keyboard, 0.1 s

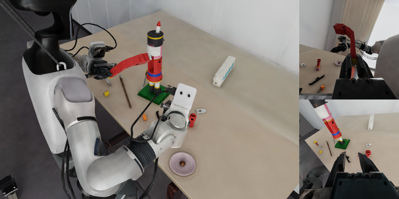R 76 476 480, 10 42 90, 95 24 -22, 32. L -116 416 558, 65 -29 -70, -76 -27 -59, 11. Camera 624, 0 69 73, 100 0 0

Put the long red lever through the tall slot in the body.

L> d6 r2 w1 k1 q1 x11
